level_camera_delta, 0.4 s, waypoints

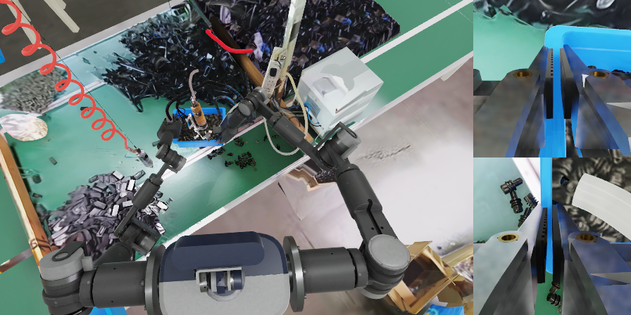R -92 1184 541, -35 94 7, -5 -9 99, 3. L -294 1188 666, -4 61 79, 100 -4 7, 5. Camera 1282, -1 93 36, 100 1 0

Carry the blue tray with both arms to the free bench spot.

R512499485501494500497 L506498476501495500495
